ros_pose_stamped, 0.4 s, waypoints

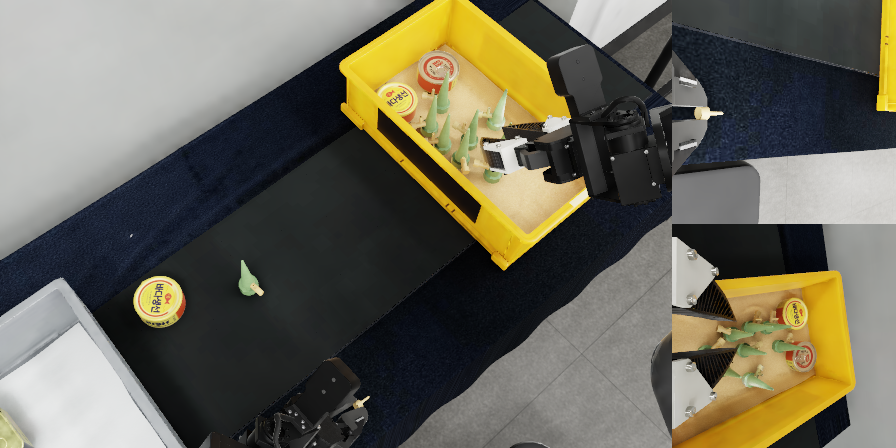R 498 -352 165, 62 -16 -77, -25 -97 0, 32. L 355 47 25, 1 -64 -77, -100 -4 2, 12. Camera 172 233 1117, 35 -29 -89, -64 -77 0
right_pose: {position: {x: 0.4985, y: -0.3517, z: 0.1647}, orientation: {x: 0.932, y: -0.115, z: 0.340, w: 0.044}}
right_gripper: {position: 0.0316}
left_pose: {position: {x: 0.3546, y: 0.0470, z: 0.0252}, orientation: {x: 0.681, y: -0.650, z: 0.239, w: 0.239}}
left_gripper: {position: 0.0115}

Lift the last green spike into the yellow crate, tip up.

right_pose: {position: {x: 0.5225, y: -0.2288, z: 0.1547}, orientation: {x: 0.944, y: 0.006, z: 0.331, w: -0.005}}
right_gripper: {position: 0.0325}
left_pose: {position: {x: 0.3596, y: 0.0688, z: 0.0852}, orientation: {x: 0.760, y: -0.549, z: 0.228, w: 0.262}}
left_gripper: {position: 0.0000}
